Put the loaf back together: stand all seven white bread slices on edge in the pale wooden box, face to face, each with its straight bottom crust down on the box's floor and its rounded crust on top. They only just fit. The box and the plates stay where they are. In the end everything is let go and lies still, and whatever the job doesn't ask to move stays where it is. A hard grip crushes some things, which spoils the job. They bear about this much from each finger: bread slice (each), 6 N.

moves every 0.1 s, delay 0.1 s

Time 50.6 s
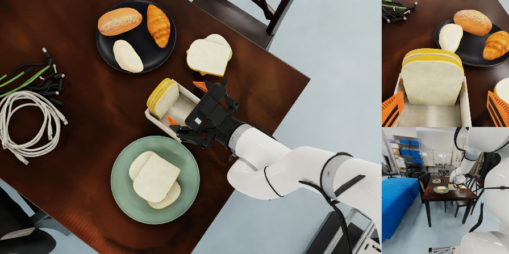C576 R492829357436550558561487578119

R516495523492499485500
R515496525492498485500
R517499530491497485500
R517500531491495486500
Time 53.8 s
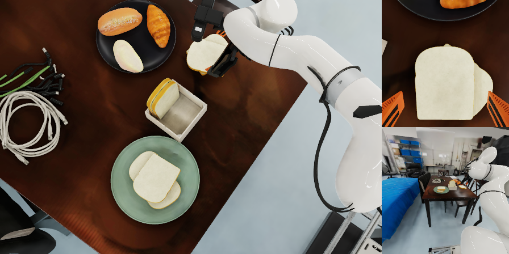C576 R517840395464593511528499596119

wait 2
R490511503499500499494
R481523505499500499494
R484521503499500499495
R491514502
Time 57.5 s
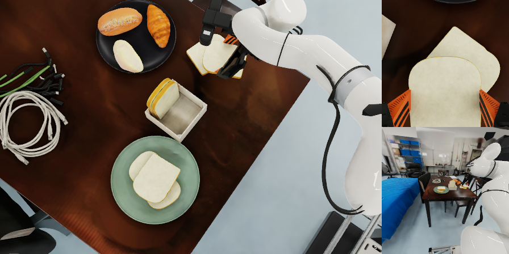C576 R525839389466594507526502597095

R527501488
R526505486
R528507484
R526506486501500501500
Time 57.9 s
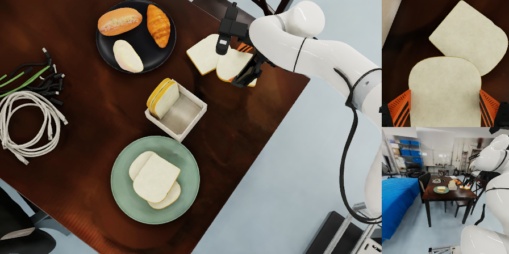C576 R536840383466594507526502597095

R521515488
R518522489502501501500
R516523490503501501500
R510512494
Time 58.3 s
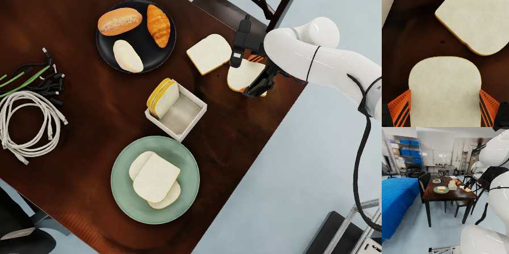C576 R543847378465593509525501597095

R505511499
R501512504
R501510503
R501507503
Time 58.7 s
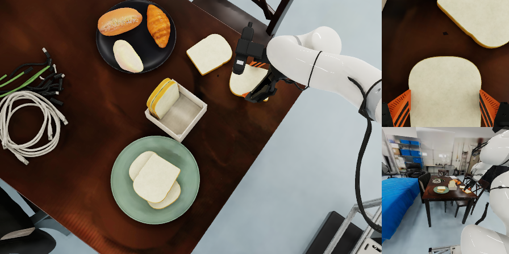C576 R545851376464593509525500597095

R501506504
R501506504500501500525
R501503503500501500525
R501500504501500500516
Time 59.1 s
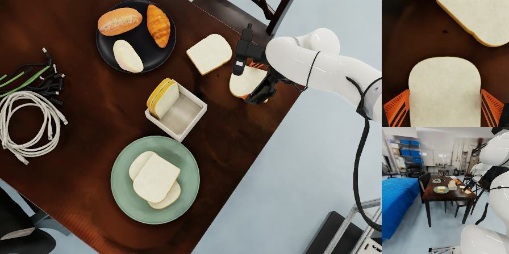C576 R545853376464593509526500597110

R502499503
R502500503
R501500503
R501500502
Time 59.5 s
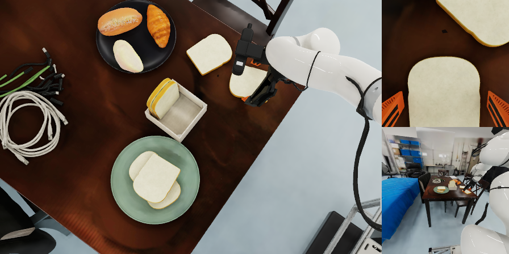C576 R545853376465593509525500597119

R500498502499500494500
R499496502497500487500
R492494499496499485500
R493494500496499486500
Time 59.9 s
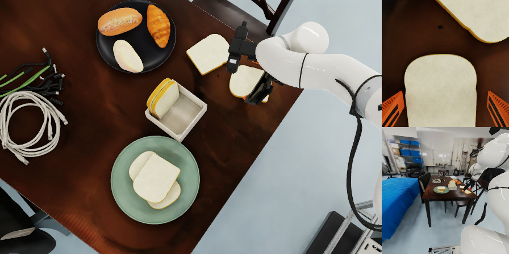C576 R546853377477597507526499597119

R494494501496499486500
R494495501496500485500
R493495501496500485500
R494495501496499485500
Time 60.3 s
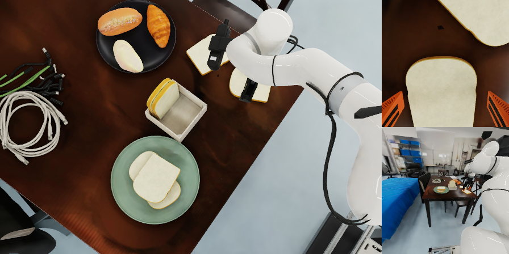C576 R546851377499600501526499597119

R495497502498499492500
R494499501
R499498499
hold
